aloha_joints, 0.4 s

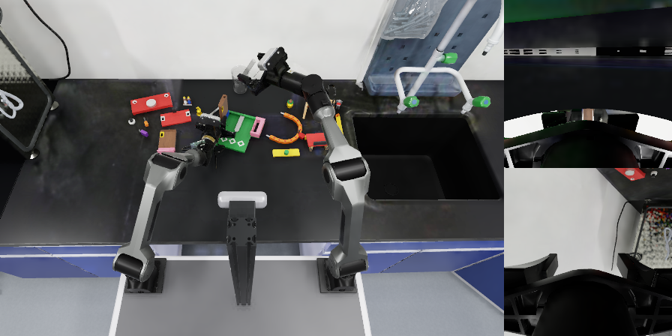R joints 13 119 -115 71 40 -83, 547 -32 366, 62 75 -21, -78 60 -18, 81. L joints -20 147 -87 -4 -44 2, 602 85 48, 94 -30 -18, 30 95 0, 12. Camera -199 -12 1038, 50 -2 -87, -1 -100 2
[-0.356, 2.564, -1.521, -0.074, -0.771, 0.039, 0.14, 0.231, 2.081, -2.014, 1.232, 0.692, -1.456, 0.95]

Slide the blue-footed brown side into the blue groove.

[-0.356, 2.564, -1.522, -0.074, -0.771, 0.037, 0.35, 0.231, 2.081, -2.014, 1.232, 0.692, -1.456, 0.95]
